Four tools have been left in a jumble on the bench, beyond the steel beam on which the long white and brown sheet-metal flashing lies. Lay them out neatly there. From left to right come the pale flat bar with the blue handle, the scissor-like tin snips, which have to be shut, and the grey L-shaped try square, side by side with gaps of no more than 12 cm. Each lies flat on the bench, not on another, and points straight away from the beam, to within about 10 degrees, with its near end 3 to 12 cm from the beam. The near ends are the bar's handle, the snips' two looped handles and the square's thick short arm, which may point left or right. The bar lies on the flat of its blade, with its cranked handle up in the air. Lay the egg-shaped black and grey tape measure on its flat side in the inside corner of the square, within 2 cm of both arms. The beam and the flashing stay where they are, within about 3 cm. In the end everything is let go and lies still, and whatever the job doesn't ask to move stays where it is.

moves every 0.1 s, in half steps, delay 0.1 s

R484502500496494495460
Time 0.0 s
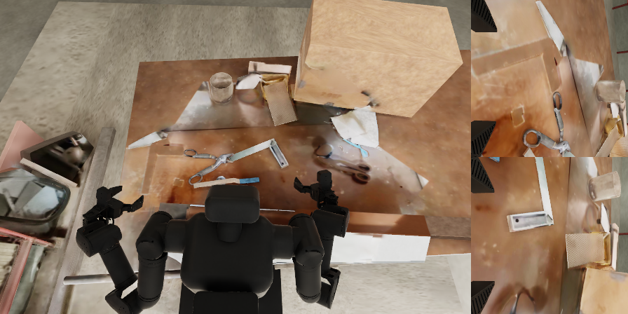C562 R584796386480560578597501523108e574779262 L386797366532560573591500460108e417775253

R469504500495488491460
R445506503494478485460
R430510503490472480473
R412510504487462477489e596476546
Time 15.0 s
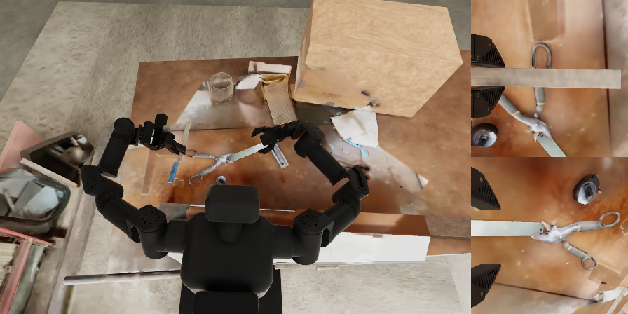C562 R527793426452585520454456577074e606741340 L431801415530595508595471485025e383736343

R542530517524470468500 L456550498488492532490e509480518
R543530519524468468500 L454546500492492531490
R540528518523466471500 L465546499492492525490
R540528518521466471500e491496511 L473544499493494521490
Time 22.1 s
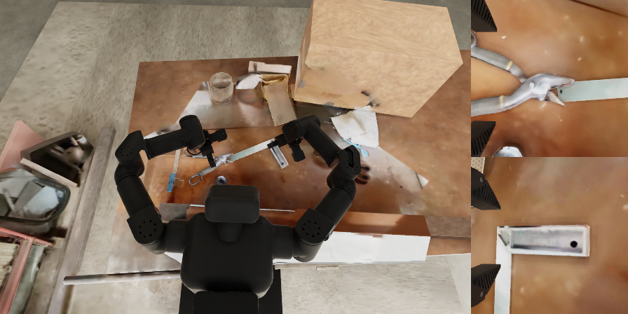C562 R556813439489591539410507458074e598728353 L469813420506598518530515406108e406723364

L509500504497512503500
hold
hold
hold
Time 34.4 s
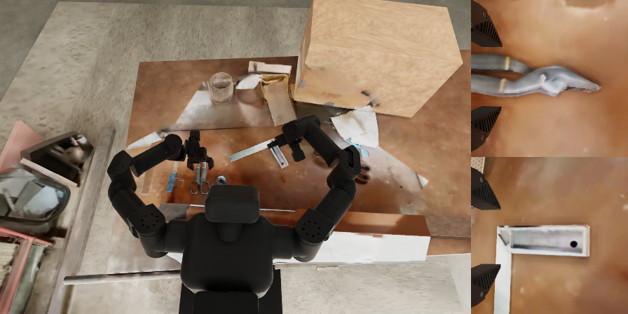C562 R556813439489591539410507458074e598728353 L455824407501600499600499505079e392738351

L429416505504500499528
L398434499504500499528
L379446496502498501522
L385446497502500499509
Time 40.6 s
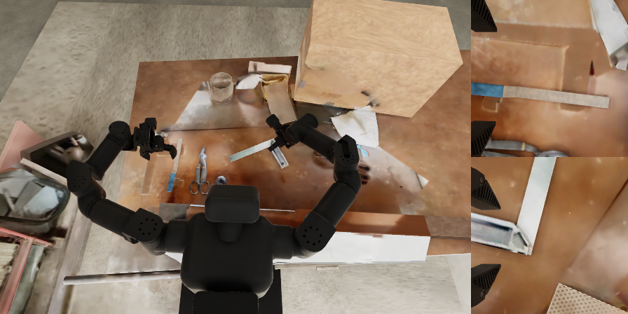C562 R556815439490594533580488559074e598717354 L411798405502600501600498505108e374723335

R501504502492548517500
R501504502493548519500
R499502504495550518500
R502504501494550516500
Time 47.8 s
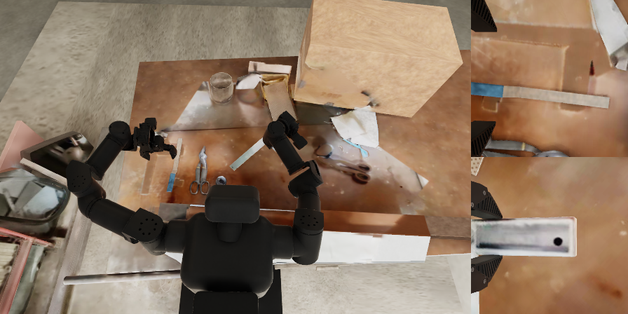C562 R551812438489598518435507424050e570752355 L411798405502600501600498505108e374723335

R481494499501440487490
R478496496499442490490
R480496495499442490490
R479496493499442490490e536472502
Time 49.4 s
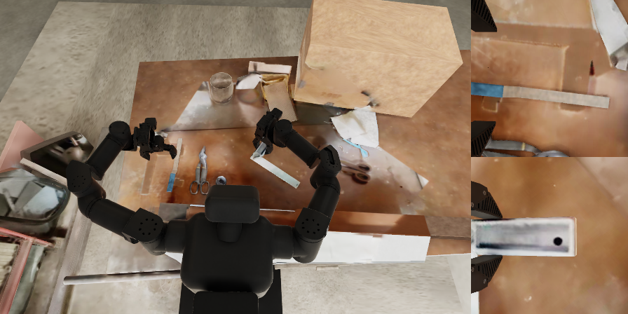C562 R533811426497600503587504452050e584735358 L411798405502600501600498505108e374723335

R488498470500442492490
R486498466498442492490
R483500461496442493490
R482500459496442495490
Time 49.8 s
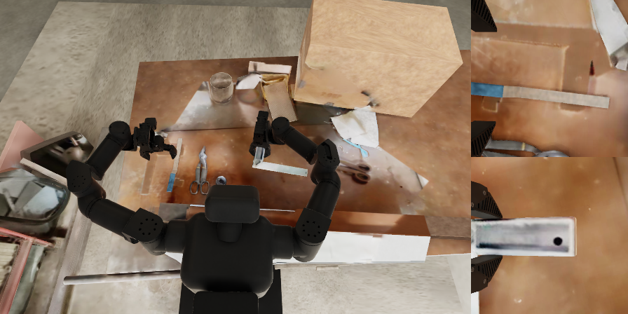C562 R531811418503600501600497494050e582730360 L411798405502600501600498505108e374723335

R484502457496442495490e487468512
R485502454496442493490e485466513
R489498453497440490490
R486500448494442493490
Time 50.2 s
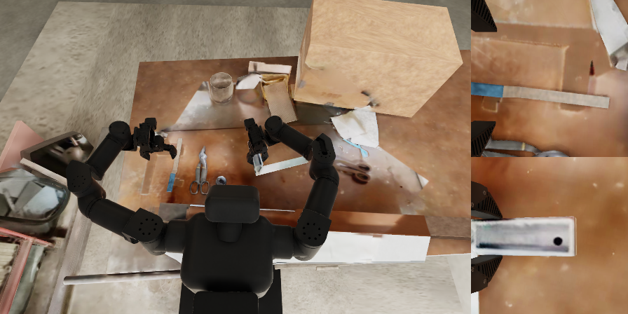C562 R528812409508600501593492536050e579726362 L411798405502600501600498505108e374723335

R484502442492442494490
R483504440493442491490
R483504438492440492490
R484504436490440493490e477480508
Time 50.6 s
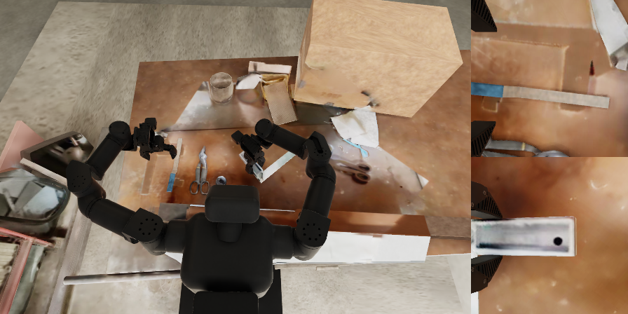C562 R526813397515599500568490572050e575724364 L411798405502600501600498505108e374723335

R484504436490442493490e477476508
R489500437491440490490
R488502433490442493490
R484510428486444494490
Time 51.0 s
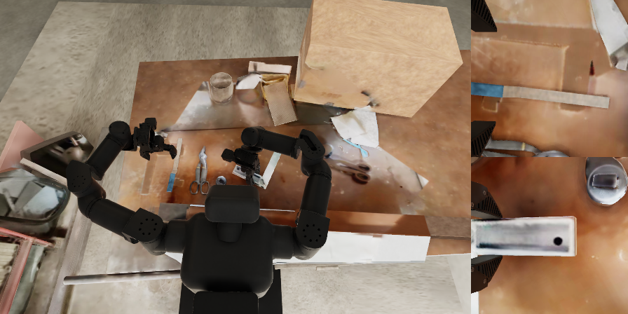C562 R524814384520598500533494594050e570721366 L411798405502600501600498505108e374723335

R488512433487442491490
R495536458493460491490
R499560475496478495490
R503562481495492497490e486506502
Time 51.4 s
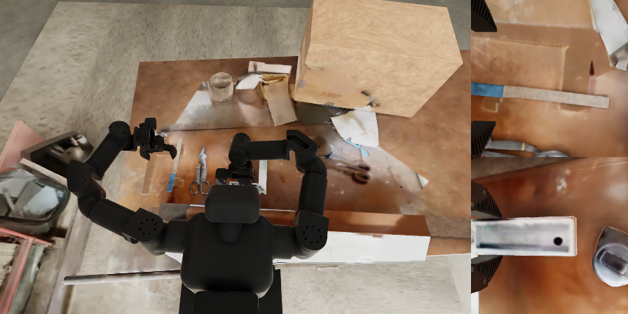C562 R522821376525597502504497600050e565719367 L411798405502600501600498505108e374723335

R498548480e482486503
R504528501
R506522500
R501514496498500501517e490480503
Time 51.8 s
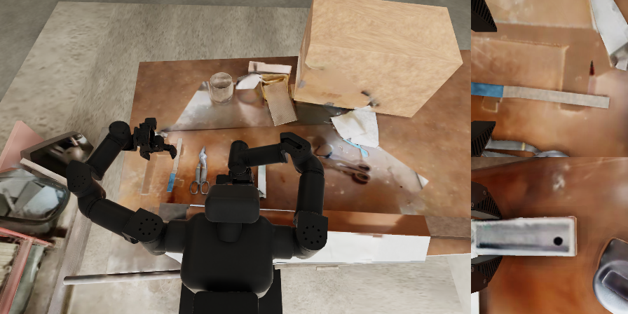C562 R522828375525597501503498600050e562719367 L411798405502600501600498505108e374723335

R500508494498500501517e487470504
R504500499499500498513
R505500495499500498505
R500502494
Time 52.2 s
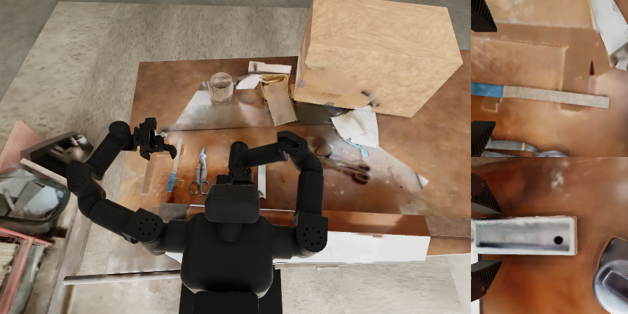C562 R522829374525597501503498600065e561717367 L411798405502600501600498505108e374723335

R500502494
R500502494
R500502494
R500502494
R500502494
R500502494
R501502496
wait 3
R499478498
R499454498
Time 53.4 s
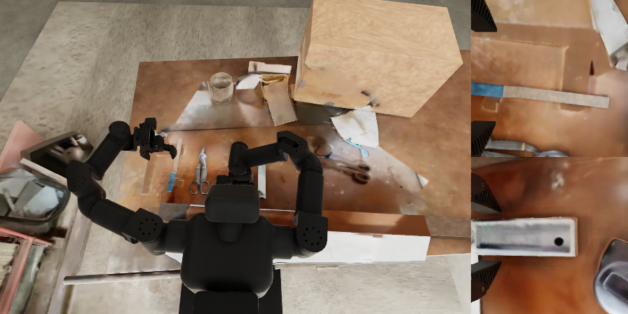C562 R522828373525597500503500600065e561714367 L411798405502600501600498505108e374723335

R492420508503496503518
R487398512504492507518e514400492
R467424522509478518513e526412489
R453458534518466526505
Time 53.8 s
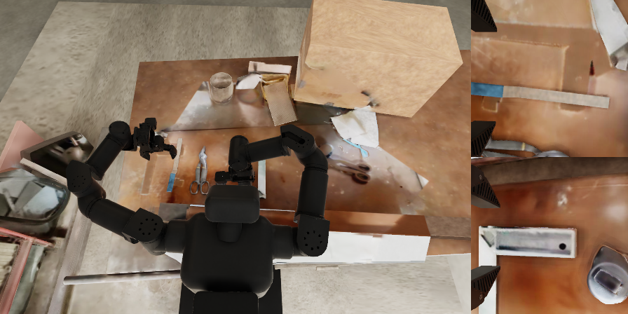C562 R518812375518598505495496600082e565704366 L411798405502600501600498505108e374723335

R446486521516460527500
R439496519516458527500
R437500520511456524500
R439502519507456519500
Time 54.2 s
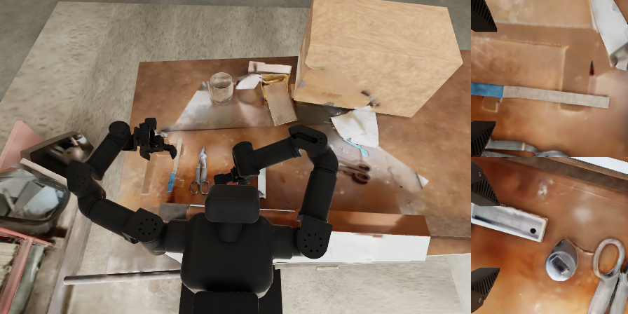C562 R504811380495598517466482592082e571699365 L411798405502600501600498505108e374723335

R436502524504454513500
R435504526496452509500
R438504532493456506500
R443504534491460505500
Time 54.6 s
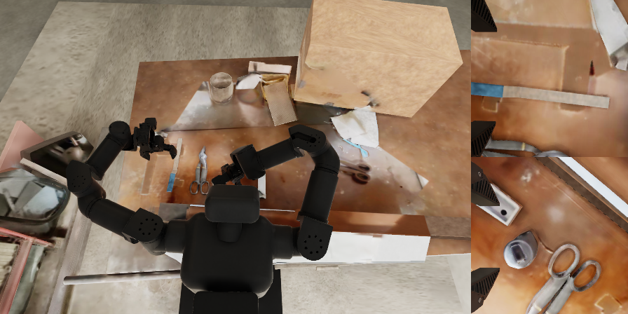C562 R491812383482598512441479578082e571697364 L411798405502600501600498505108e374723335

R454502529490468503500
R465504524492476502500
R481504514496488501500e497524505
R496502507e505518503
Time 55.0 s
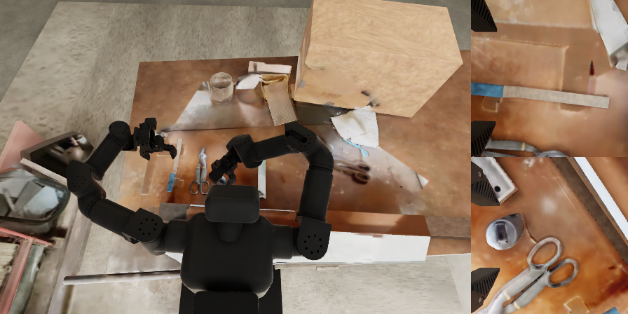C562 R483812388478598501425483564082e566699365 L411798405502600501600498505108e374723335

hold
R499498504
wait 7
R499512498492500494500
R497526497484498488500
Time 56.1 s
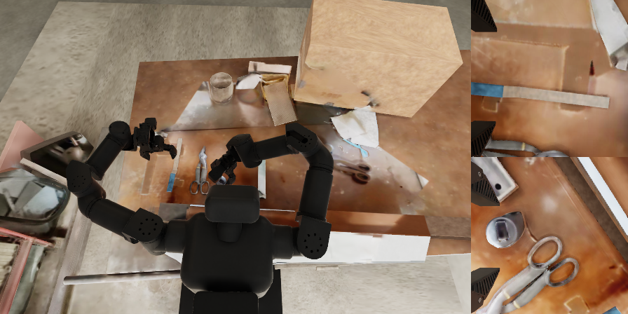C562 R483813388480598499425486564082e565702366 L411798405502600501600498505108e374723335

R493544496482496486500
R493558498482498488500
R497556497490500493500e483566505
R499548496e501560502
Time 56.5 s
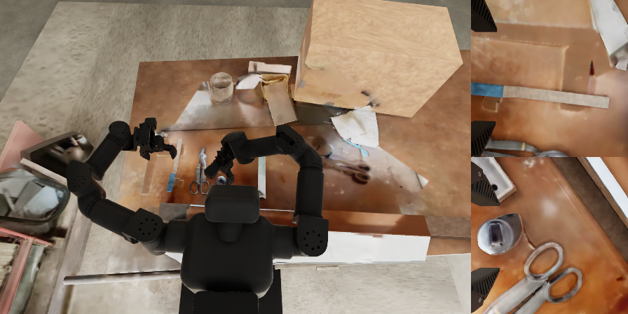C562 R482822389489599488423499563082e558710367 L411798405502600501600498505108e374723335

R494534493497500503484
R497526497498500501484
R499514498500500500460
R499506496500500500465e510520497
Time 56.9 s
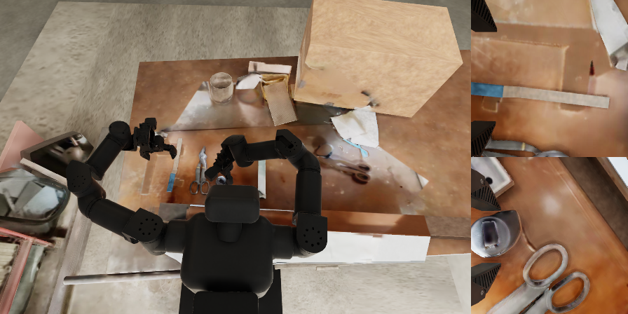C562 R482827388488598487423499564066e558717367 L411798405502600501600498505108e374723335

R499502498500500500476e514522498
R497504497498500501476
R497488497500500500476
R499474496
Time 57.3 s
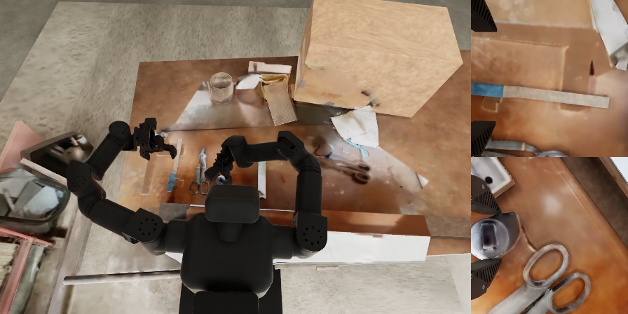C562 R482828388489599487423500564061e560719367 L411798405502600501600498505108e374723335

R497452497e521486500
R496436501e525480499
R492432500
R494432500
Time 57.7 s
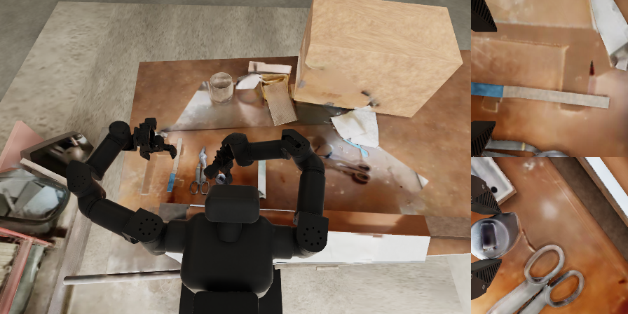C562 R482817387489599487423500564061e563716367 L411798405502600501600498505108e374723335

R497458503
R497484503
hold
hold
